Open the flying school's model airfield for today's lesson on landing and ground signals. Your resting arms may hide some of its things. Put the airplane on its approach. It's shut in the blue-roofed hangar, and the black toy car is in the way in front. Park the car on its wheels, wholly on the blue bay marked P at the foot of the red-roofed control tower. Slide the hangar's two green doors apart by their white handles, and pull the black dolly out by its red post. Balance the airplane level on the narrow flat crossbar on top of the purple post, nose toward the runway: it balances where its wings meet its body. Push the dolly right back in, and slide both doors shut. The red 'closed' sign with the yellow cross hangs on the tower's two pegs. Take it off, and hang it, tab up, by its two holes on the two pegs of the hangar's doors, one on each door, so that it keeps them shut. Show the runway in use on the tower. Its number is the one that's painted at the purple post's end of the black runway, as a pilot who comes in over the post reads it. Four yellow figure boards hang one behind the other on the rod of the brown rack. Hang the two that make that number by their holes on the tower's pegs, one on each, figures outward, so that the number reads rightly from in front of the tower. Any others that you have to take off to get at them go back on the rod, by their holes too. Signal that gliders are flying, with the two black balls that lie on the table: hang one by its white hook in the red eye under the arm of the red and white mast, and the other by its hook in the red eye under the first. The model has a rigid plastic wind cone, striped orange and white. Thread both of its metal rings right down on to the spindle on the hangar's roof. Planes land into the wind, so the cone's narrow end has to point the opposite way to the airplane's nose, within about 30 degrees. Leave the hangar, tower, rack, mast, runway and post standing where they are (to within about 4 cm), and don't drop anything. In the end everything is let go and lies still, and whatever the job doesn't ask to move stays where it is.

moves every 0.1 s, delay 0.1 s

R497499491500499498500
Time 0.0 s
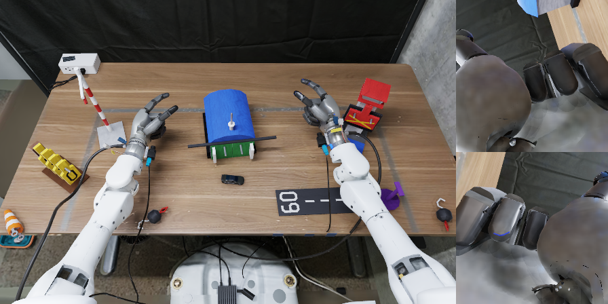C557 R555669413408498539465460415095e596654271 L459678406590493543465544583095e424654266

R494498483500499495500
R488499465499497490492
R482499451498496487492
R476502441498494482490
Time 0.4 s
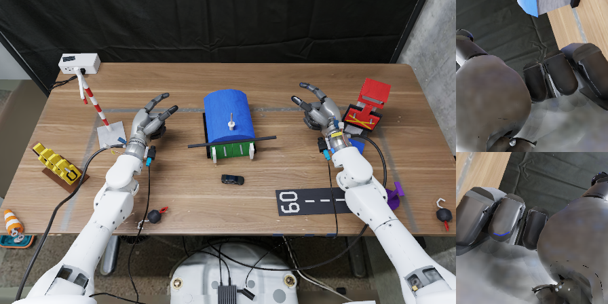C557 R552667404407507537463464414089e602653264 L459678406590493543465544583095e424654266

R470507437498493479494
R465515440498492475490
R461522444497491473493
R459526448497491471490
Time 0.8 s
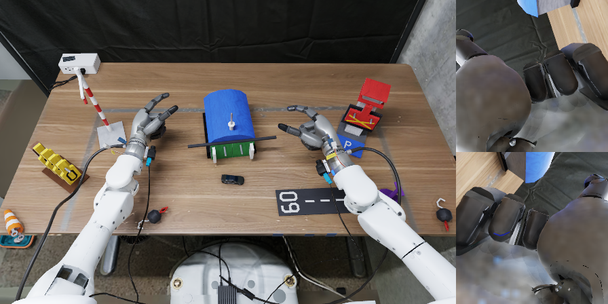C557 R541670382412538529461476411074e615645250 L459678406590493543465544583095e424654266

R457527450497491471493
R457526453497491472491
R457525455497491472494
R459526470498491474494
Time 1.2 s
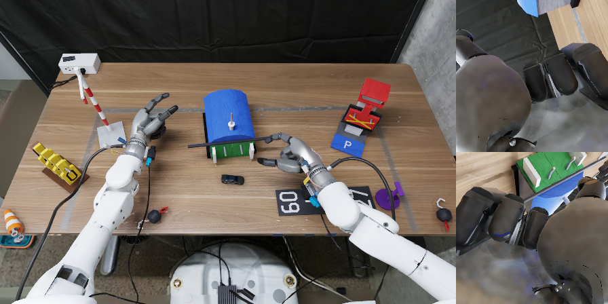C557 R527683363433572518463489408060e620640250 L459678406590493543465544583095e424654266

R460529483498491477500
R466530498499493481500
R469529506499494484500
R479523507499496489500
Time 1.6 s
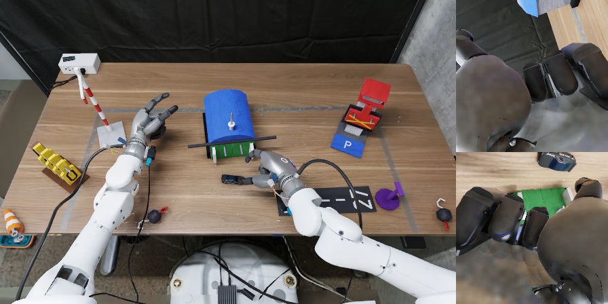C557 R513697357461591511471499404054e613645262 L459678406590493543465544583095e424654266

R486515506500497493500
R494507504500499496500
R498503501
hold
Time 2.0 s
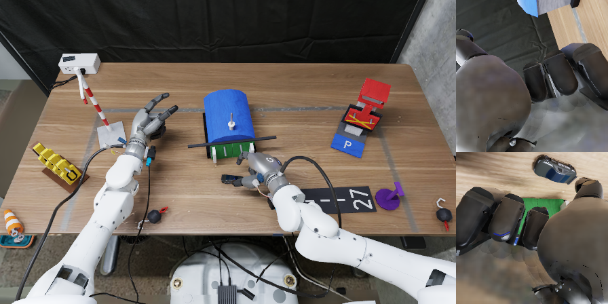C557 R509701359466594510474501404054e608648268 L459678406590493543465544583095e424654266

hold
hold
R500509501
R500517502500502500500
R497525501
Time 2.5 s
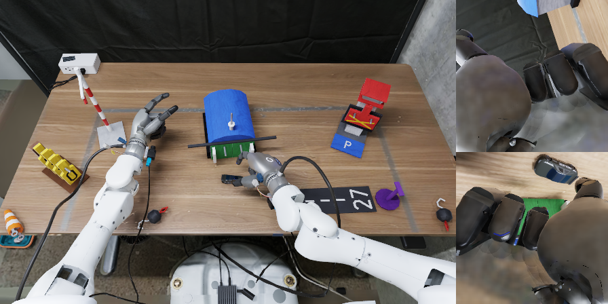C557 R510703360467594511472501404054e607649268 L459678406590493543465544583095e424654266

R493529500
R494526500
R495520500
R497510499500501500460
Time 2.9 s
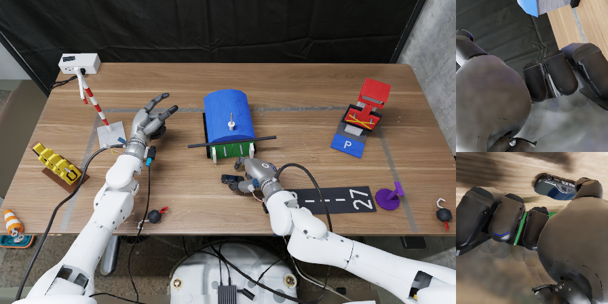C557 R507712360467594511472501404054e604652268 L459678406590493543465544583095e424654266

R498504499500501500460
R500502499500500500475
R500502499500500500482
R501502499499500500482
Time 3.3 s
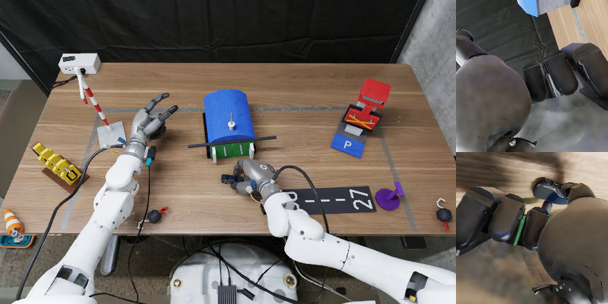C557 R507713360467594511471501404022e603652267 L459678406590493543465544583095e424654266

R501502498499500500482
R500502498
R500502498
R500502499
R500502499
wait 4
R501491499
R501481499
R508475504
R514471510503501501490
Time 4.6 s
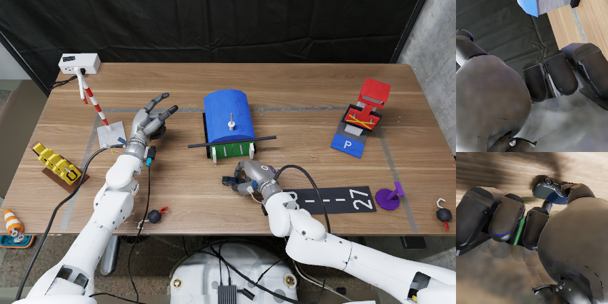C557 R508711358467594508471498404021e604651267 L459678406590493543465544583095e424654266

R535476517503504500490
R548481519502505500490
R561484522503507499490
R564482524503507499490
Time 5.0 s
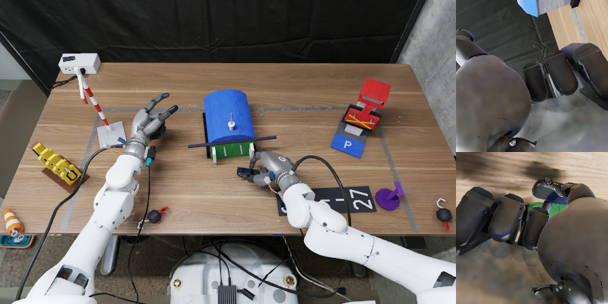C557 R522705364468594511466499406021e612645266 L459678406590493543465544583095e424654266

R566484523503507500490
R567485524503507500490
R569491524503507499490
R569494524503507498490
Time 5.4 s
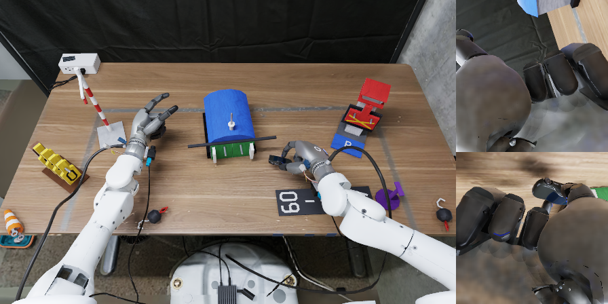C557 R547701372468594515458500409021e622636261 L459678406590493543465544583095e424654266

R569499523502507498490
R569502523502507499490
R568505523502507499490
R568507522502507499490
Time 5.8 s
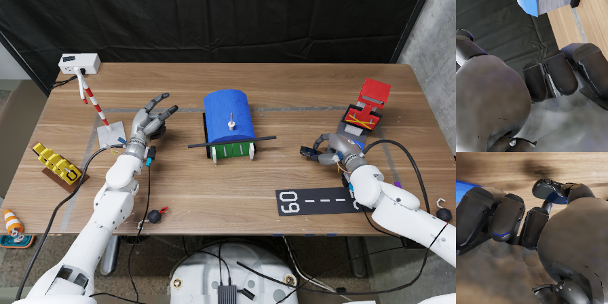C557 R577703382471594519448501415021e628629259 L459678406590493543465544583095e424654266

R560506520502506499490
R553505518502505499490
R536501515502503499490
R525498513502502499490
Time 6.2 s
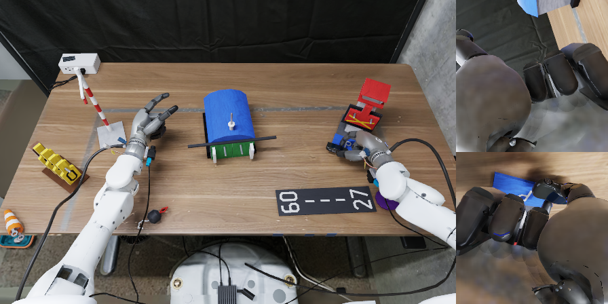C557 R596708387473594521443502418021e628627259 L459678406590493543465544583095e424654266

R509495509
R502495506
R497494504
R497494504
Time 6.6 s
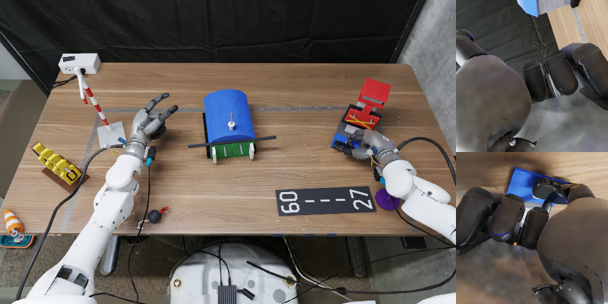C557 R600708389474594521441502419020e628627260 L459678406590493543465544583095e424654266

R498494504
R498494504
R498494504
R499496503
R500497502
hold
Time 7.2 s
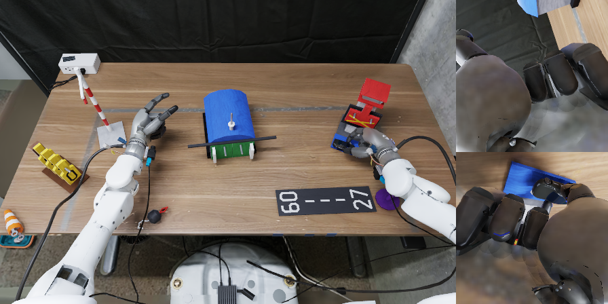C557 R600707389474594522442503419020e628627260 L459678406590493543465544583095e424654266

hold
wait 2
R504505504501501500490
R508509509501502500490
R511514510500503501490
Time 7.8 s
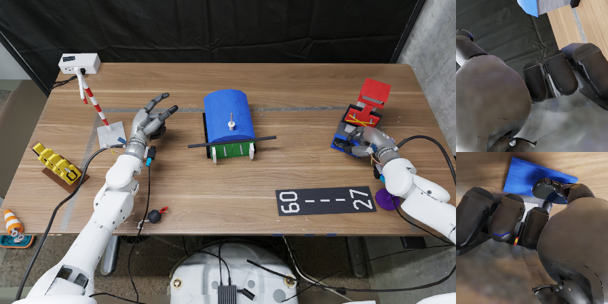C557 R601707391474594524441504419014e627628261 L459678406590493543465544583095e424654266

R512514511500502501493
R508512508
R506512504
R502511499
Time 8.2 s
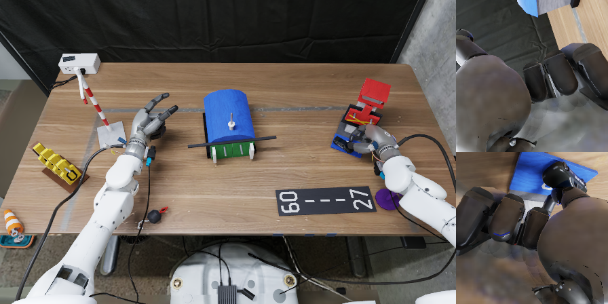C557 R604710396474593526440506420000e625632264 L459678406590493543465544583095e424654266

R502511495
R501511494
R501511494
R501511493
R501511493
R501510493
R501510493
R499505494499500500500
R498499494
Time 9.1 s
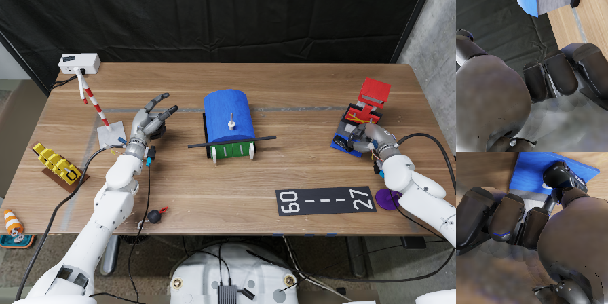C557 R604710397474593527440506420000e624633264 L459678406590493543465544583095e424654266

R496499494500505499514
R495499497500510499512
R490501497500514499528
R489502497499517499520
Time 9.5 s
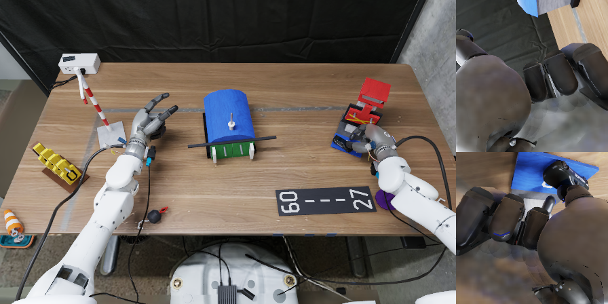C557 R604708396479593530432508427014e623634263 L459678406590493543465544583095e424654266

R488504497499515499521
R488504497499512500513
R491504497499506500507
R494504498
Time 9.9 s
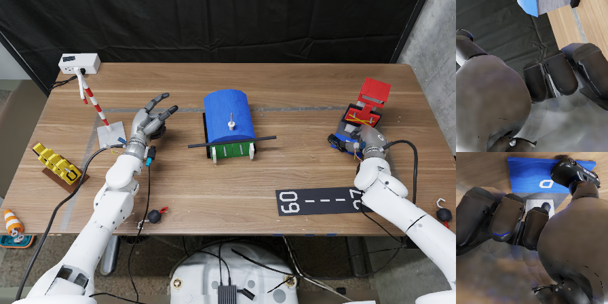C557 R602708396487593534419509442039e617641264 L459678406590493543465544583095e424654266

R498504498
R499504498
R499504498
R499504498
R499504498
R499503498
R499498498
R499492498
R493491500498502502500
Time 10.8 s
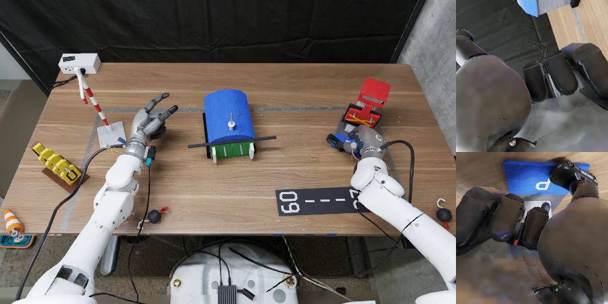C557 R601708395487594532419508442039e616642265 L459678406590493543465544583095e424654266

R489490504497505503500
R484490506497506504507
R483490508498506504507
R489493506500504502500
